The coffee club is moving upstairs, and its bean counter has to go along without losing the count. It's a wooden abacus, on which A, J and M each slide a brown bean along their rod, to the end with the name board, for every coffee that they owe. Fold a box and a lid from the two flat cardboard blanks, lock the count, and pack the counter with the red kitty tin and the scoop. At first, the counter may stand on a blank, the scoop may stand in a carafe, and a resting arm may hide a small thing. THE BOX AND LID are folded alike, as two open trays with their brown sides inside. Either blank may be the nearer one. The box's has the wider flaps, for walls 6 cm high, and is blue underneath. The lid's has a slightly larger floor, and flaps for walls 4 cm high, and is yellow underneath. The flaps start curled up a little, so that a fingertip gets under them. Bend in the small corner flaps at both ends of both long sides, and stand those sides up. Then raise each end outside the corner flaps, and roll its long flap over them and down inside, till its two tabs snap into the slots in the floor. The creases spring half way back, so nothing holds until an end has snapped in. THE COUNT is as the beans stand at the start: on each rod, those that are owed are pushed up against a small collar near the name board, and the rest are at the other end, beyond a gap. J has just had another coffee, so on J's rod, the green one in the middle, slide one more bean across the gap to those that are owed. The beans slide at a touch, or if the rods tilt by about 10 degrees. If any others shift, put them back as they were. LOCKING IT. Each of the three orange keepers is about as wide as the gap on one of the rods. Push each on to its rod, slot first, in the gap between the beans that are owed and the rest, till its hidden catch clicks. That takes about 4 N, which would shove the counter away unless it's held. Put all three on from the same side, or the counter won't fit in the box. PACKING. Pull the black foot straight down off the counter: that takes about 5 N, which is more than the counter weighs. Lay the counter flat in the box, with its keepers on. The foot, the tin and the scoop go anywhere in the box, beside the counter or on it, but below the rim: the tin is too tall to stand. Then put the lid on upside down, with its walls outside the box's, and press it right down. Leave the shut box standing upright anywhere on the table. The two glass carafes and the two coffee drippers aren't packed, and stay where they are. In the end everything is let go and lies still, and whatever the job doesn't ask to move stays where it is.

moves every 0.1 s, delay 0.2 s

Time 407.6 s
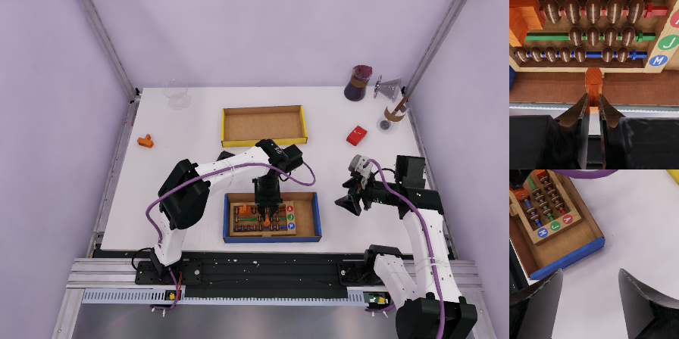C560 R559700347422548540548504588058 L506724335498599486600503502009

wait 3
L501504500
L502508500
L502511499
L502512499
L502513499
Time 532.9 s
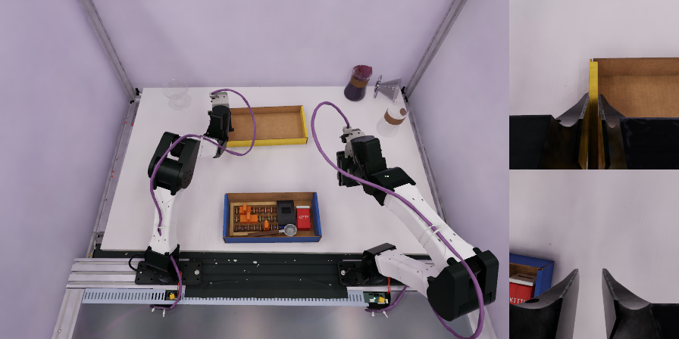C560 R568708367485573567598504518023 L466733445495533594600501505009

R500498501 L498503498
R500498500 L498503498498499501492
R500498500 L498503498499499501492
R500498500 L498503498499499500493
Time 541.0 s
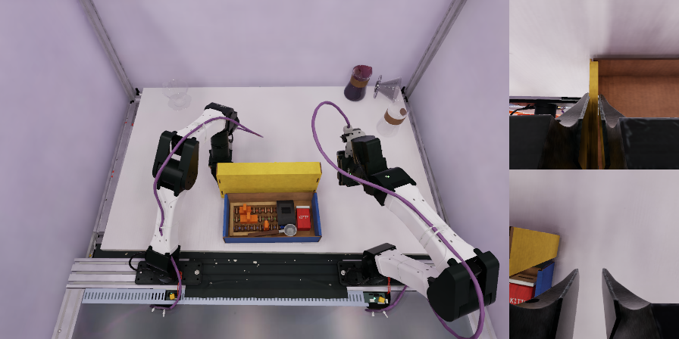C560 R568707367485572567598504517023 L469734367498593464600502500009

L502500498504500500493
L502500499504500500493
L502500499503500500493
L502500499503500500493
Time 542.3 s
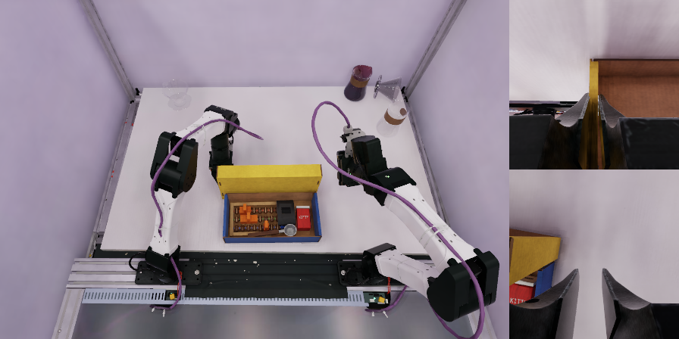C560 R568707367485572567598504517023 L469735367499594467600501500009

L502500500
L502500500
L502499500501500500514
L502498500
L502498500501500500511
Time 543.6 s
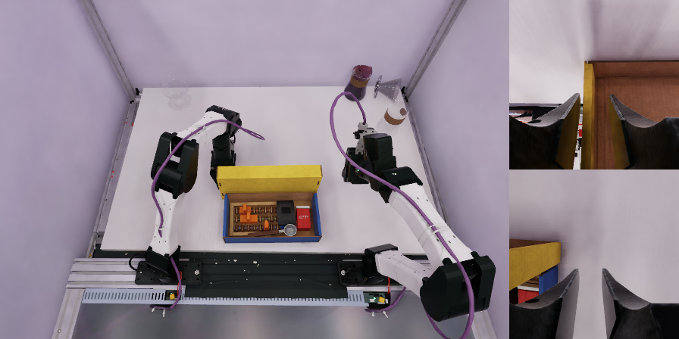C560 R573708368484572567598518504023 L471734369500596470600500499030

R493512494492507528500 L489488547520499503500
R492513495492507529500 L482489538518494498500
R491512496493507529500 L476487532517489493500
R489511498493508529500 L470483522515484488500
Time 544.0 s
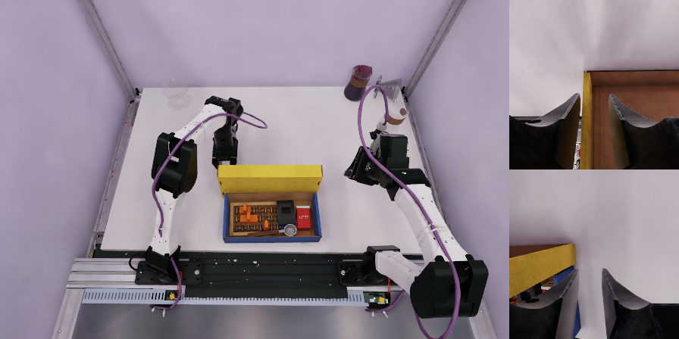C560 R575709367475571565589543488023 L472731380500599487600500499030

R488512498493508529500 L469478516515481484500
R487513498493508529500 L474477514515480481500
R487513498493508529500 L479479514514480479500
R486513498493508529500 L482482513513481479500
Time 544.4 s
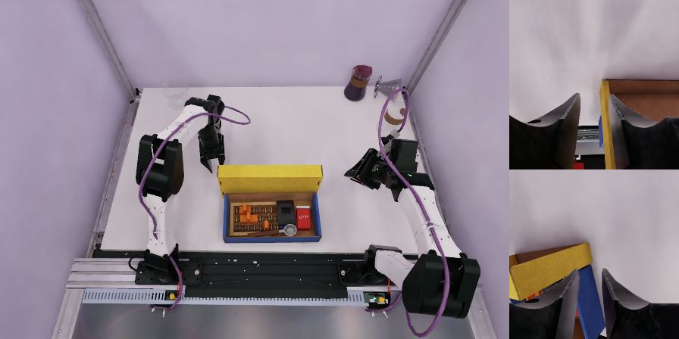C560 R575712367467568565576560476023 L463729382508600495599493513030

R485512499494508529500 L482484512513481478500
R484512499494508529500 L485484510513481478500
R483513499495509529500 L488483508514480478500
R483513500495509529500 L493483508514480478500
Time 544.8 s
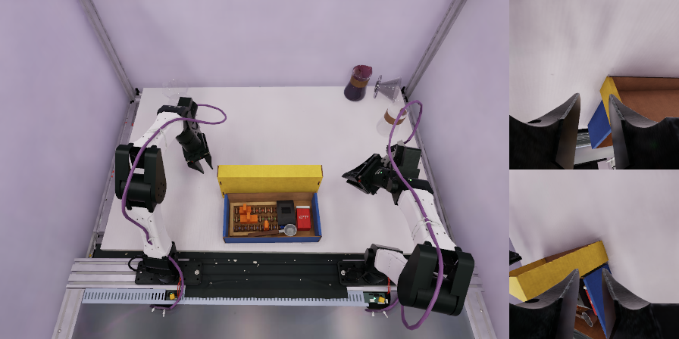C560 R573717366458563565554575462023 L455727380527596507590473533030

R482513500495510529500 L496484506514480478500
R483511501495510529500 L500485505514481478500
R483510501496510529500 L502486504514480478500
R483509501496510529500 L504486503515480478500
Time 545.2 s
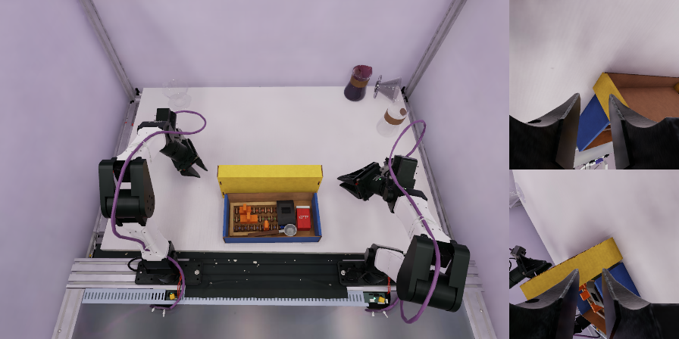C560 R569722365452557567529582451023 L452727376540590519576456548030

R483508501496510528500 L505486503515480478500
R487502501499507521500 L505485504516480479500
R490496501501503514500 L504484505516480479500
R491492501504499508500 L503484505516480479500
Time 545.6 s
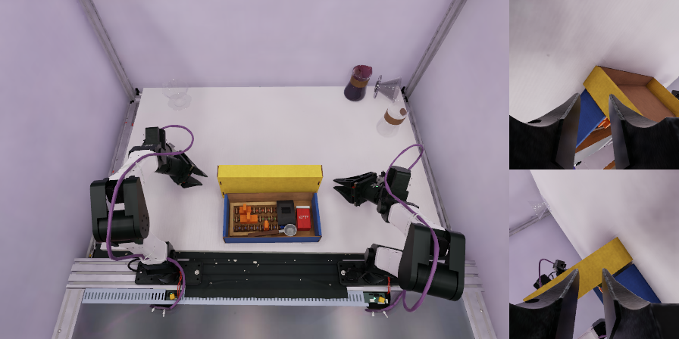C560 R566728365450551570502582442023 L454728370549580534556441559030

R492495498503497505500 L502483505516479479500
R491499495501496504500 L500482511514485484500
R491502492500496504500 L500480512514486485500
R492503492500496504500 L498479514514488486500
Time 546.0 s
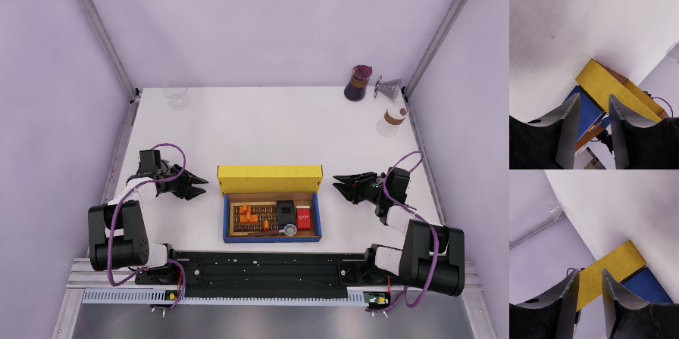C560 R566725368450546574497584445023 L456730364553569549533430564030

R492503492500495503500 L498484508513488487500
R492504491499495503500 L497483508511491490500
R492505490499495503500 L497482510511492491500
R492505491499496503500 L497482510511492491500
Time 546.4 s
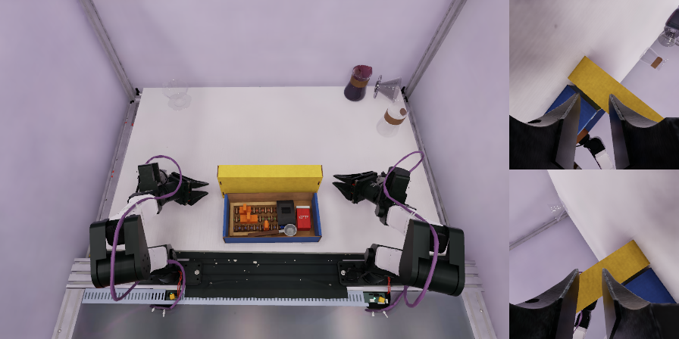C560 R566725368450545574496584446023 L457730363554561558517425563030

R492505491499496503500 L497485506511491490500
R492505491499496503500 L497485504510490490500
R492505491499496502500 L496483507510492492500
R492506491499496502500 L495481511510495495500
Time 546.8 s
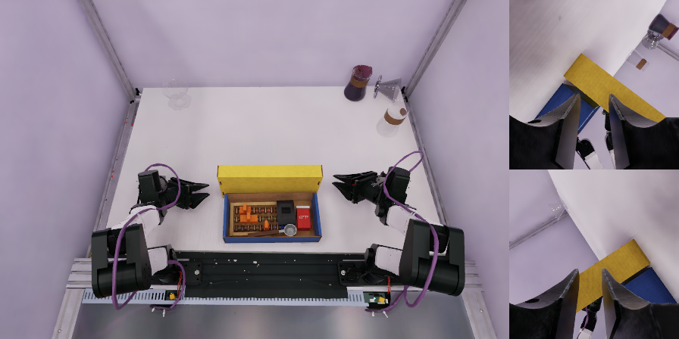C560 R566724368450545574496584446023 L458730362553555564506422562030

R492506491499496502500 L495482513509497498500
R493506491499496502500 L495485512508498499500
R493506491499496502500 L495487510507499499500
R493506491499496502500 L495488509507499500500
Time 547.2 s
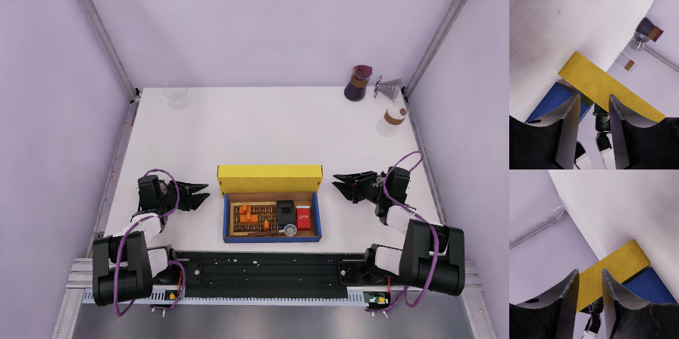C560 R566724368450545574496584446023 L458728362553552568501420560030

R493506491498496502500 L496489508507500500500
R493506491498496502500 L496489508507500500500
R493505491499496502500 L496489508507500500500
R493505491499496502500 L496490508506500500500
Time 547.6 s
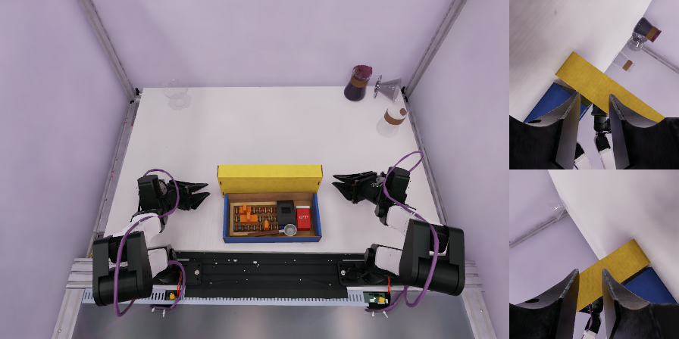C560 R566725368449545574496584446023 L458728363552551568500420560030

R494505492499497502500 L496490507506500500500
R494505492499497502500 L496490507506500500500
R494504493499497502500 L496490507506500500500
R494504493499497502500 L496490507506500500500
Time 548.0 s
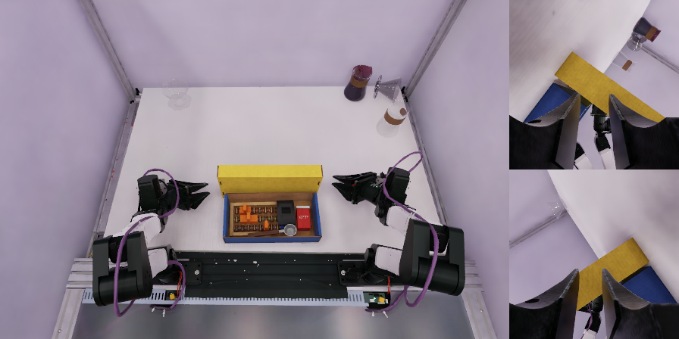C560 R566725367449545573496584446023 L458728363552551568500420559030

R494504493499497502500 L496490507506500500500
R494504493499497502500 L496490507506500500500
R494504493499497502500 L496491507505500500500
R494504493499497502500 L498493505504500500500
R495503494499497502500 L499495504
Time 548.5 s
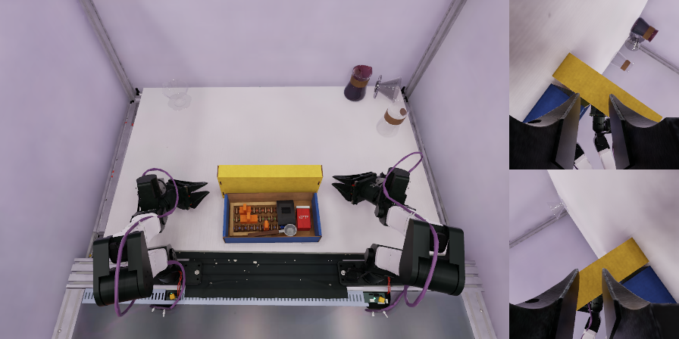C560 R565725367449545573496584446023 L457727364552549570500418557030

R497501497 L500496503
R498499499 L500497502
L500497502
L500497502
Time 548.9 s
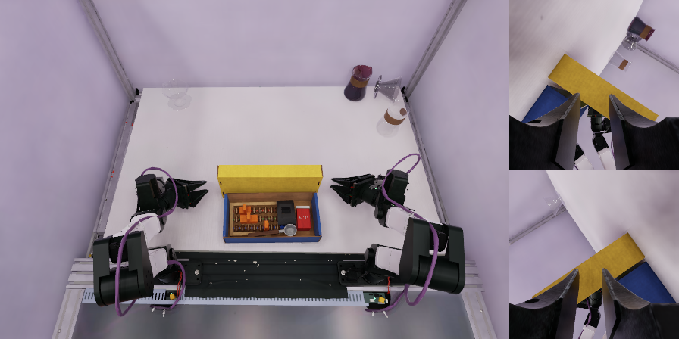C560 R564726366446545571496583444023 L457726364552548571500417556030

L500497502
L500497502
L500497502
R493499500 L507497504
R486499500 L514497505
R481499500 L520497507
R483499502501503498500 L521499508
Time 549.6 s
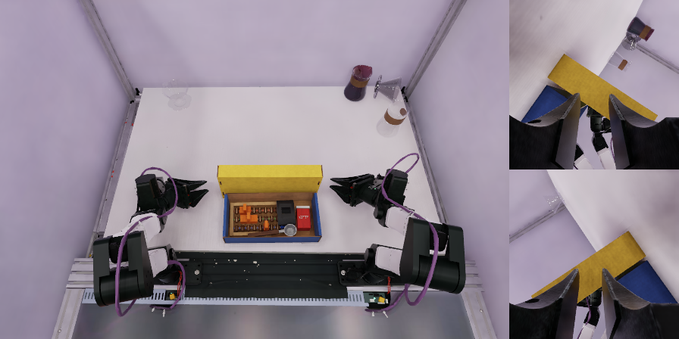C560 R561726365444544570497583445023 L458725364553547571499417556030

R492498506501505498500 L511501509500497501500
R495497508502506498500 L508503509500495502500
R497498509502507498500 L507503509499495502500
R496499507501506498500 L508503507500496502500
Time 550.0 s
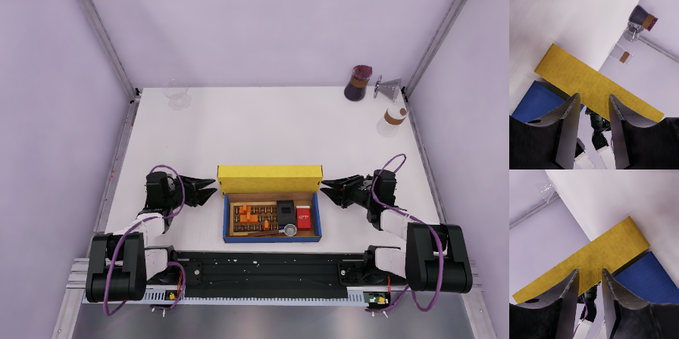C560 R555726364442545568498583444023 L464724365555546569500417555030

R497499506501505498500 L508503506500496502500
R497499506501505498500 L507503505500496501500
R496499504501503499500 L508503503
R493499502 L510503500
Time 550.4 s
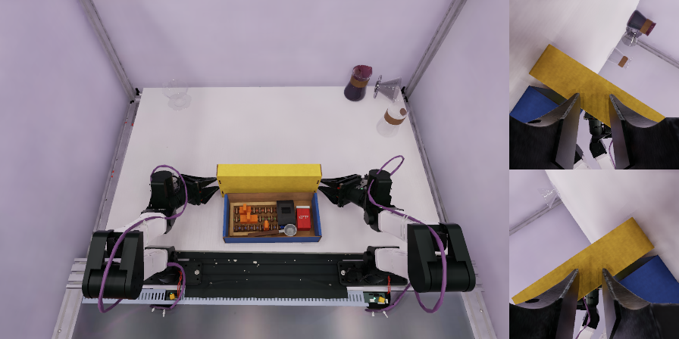C560 R554726365445546570497583444023 L466724367552547572500416554030

R490499499 L514503497
R489499497 L515504495498503499500
R489499496 L515504493498504499500
R489499494500496502500 L515504491497506498500
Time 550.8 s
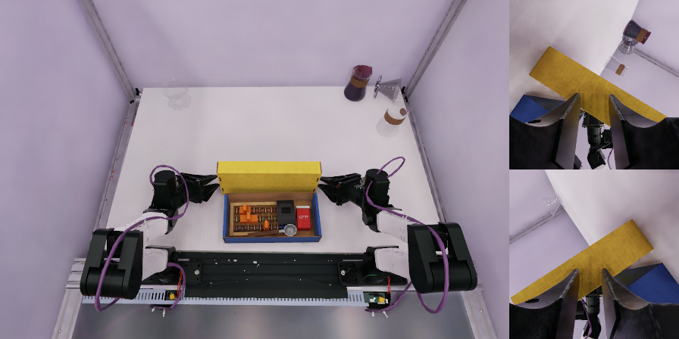C560 R554726367450546574496584445023 L466724369547547575499415553030

R489499493499495502500 L515504490497506498500
R489499492499495502500 L515504489497507498500
R489499492499494502500 L515504489497507498500
R489499492499494502500 L515504489497507498500
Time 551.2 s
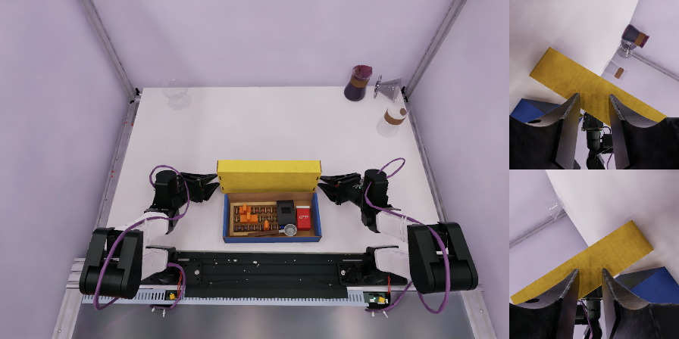C560 R554726368451546574496584446023 L466724370546547576499415553030

R489499492499494502500 L515504489497507498500
R489499492499494502500 L515504489497507498500
R489499492499494502500 L515504489497507498500
R489499492499494502500 L515504489497507498500
R489497492499494502500 L515501489497507498500
R488495493499494502500 L516499490497507498500
R488489493499494502500 L516493490497507498500
R488483494499494502500 L516487491497507498500
R487476494498494502500 L517480492496508497500
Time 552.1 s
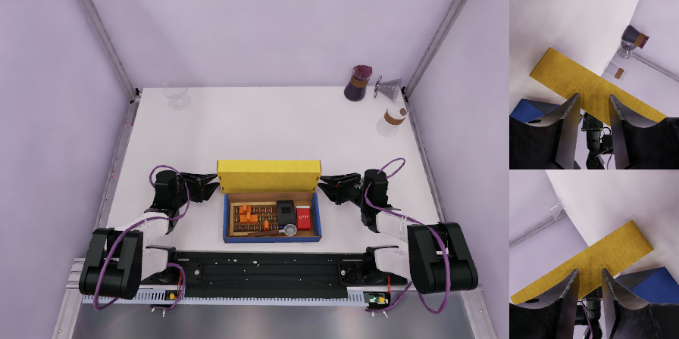C560 R554726368452546575496584446023 L466724370545547576499415553030

R487469497498494503500 L517474494497508497500
R487465496493494503500 L517470492491508496500
R487464493486494503500 L517469488485508496500
R487467488480493503500 L517471484479508496500
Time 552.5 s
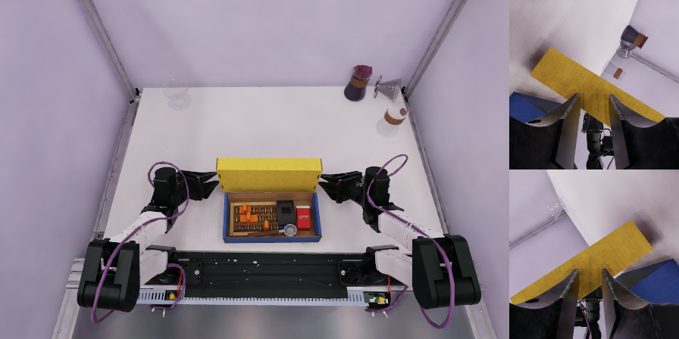C560 R554720368452547574496583445023 L466719370545548575499416554030

R487471483476493504500 L517476479475508495500
R487481476473493504500 L517486474472508495500
R487488472472493505500 L518492470470507494500
R487492470471493505500 L518495469470507493500
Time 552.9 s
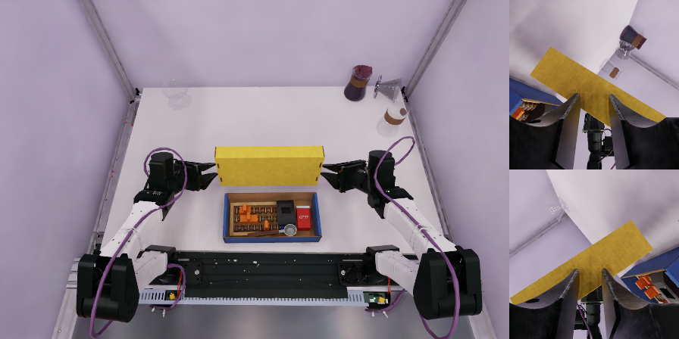C560 R554710369454557568496575434023 L466709371544558568499424565030

R487493471471494506500 L518496468470507493500
R487491471472494506500 L518495468471508493500
R487488471473495507500 L518492469471508492500
R487487472473495507500 L519491469472507492500
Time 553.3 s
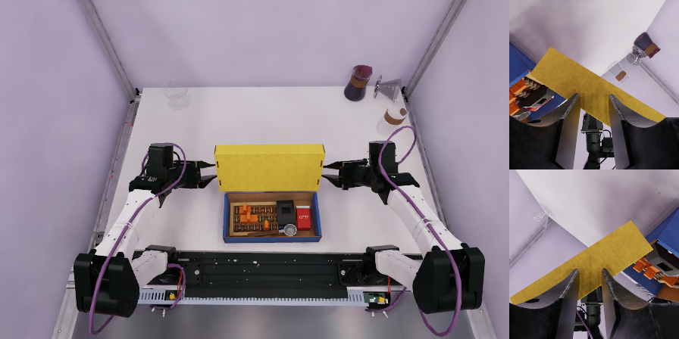C560 R554709365454570555497560420023 L466707367544571556498439579030

R487486471473495508500 L518490469472506491500
R487486470473495508500 L518491467472506491500
R487487468473496509500 L518490466472506490500
R487488465473496509500 L518492464472505490500
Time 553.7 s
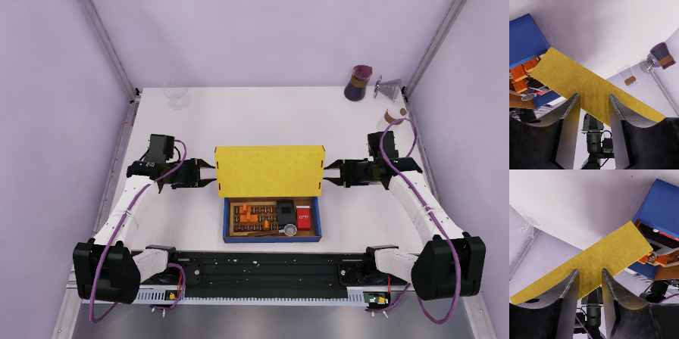C560 R554707361455581537497540408023 L466706362543582537498460591030

R487490463472497510500 L518493462471504489500
R486491461472498510500 L518495459471504489500
R486493460472498510500 L518497458471503489500
R486494459473499511500 L517498457472502488500
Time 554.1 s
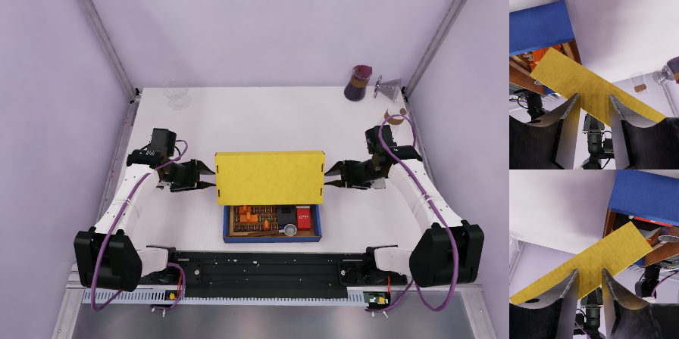C560 R554708354456588518498519402023 L466707355543588519498480598030

R485494459473500511500 L517497456472501488500
R485493458473500511500 L517497456471501489500
R485494459473501511500 L517499457471501489500
R484493465476501511500 L516498463475501489500
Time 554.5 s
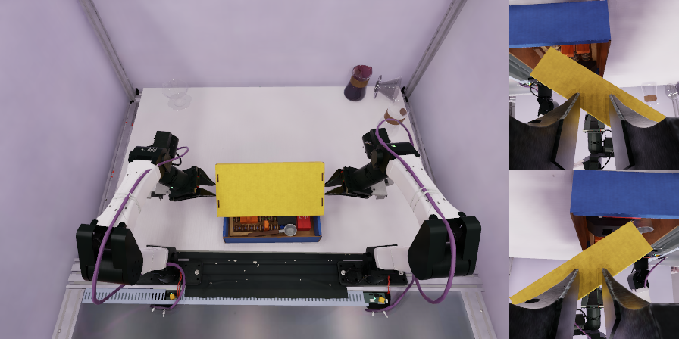C560 R554710347456590504497503400023 L466708348544590504498497600030

R484493467478501511500 L516497465477500489500
R484492469479501511500 L516495467479500489500
R484492469480501511500 L516495468479500489500
R484490472481502510500 L516494472481499489500
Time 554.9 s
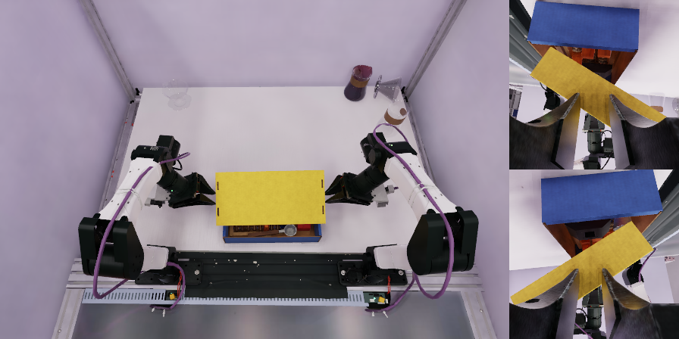C560 R554711340456589491497488401023 L466711341544589490498512599030

R484489473482502510500 L517493473482499489500
R484488475483502510500 L516493474483499489500
R484489474482502511500 L517492474482499488500
R485489477484503511500 L517491477484499488500
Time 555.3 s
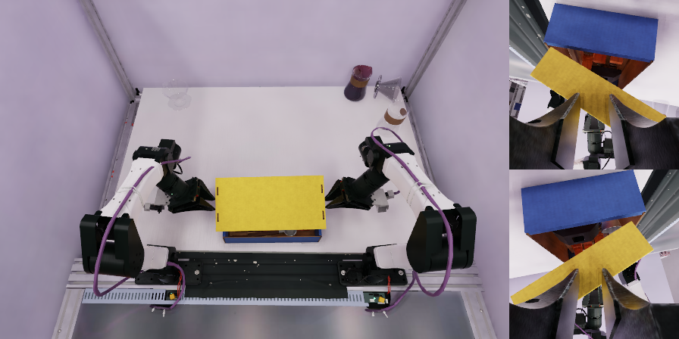C560 R554712337456588484497480402023 L466712337544588483498520598030

R485488478484503511500 L517490479484499488500
R484486480486503511500 L517489480486498489500
R484485482487503511500 L516489481487499489500
R484485483487503511500 L516488482487498489500
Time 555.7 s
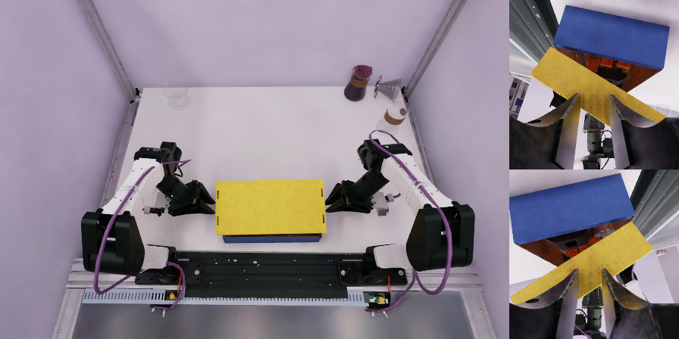C560 R554713334456588479497476403023 L466713335544587479498525597030

R484484484488503511500 L516488483488498489500
R484484485488503511500 L517488483488498489500
R484484485488503511500 L517488484488498489500
R484484485489503511500 L516488484489498489500
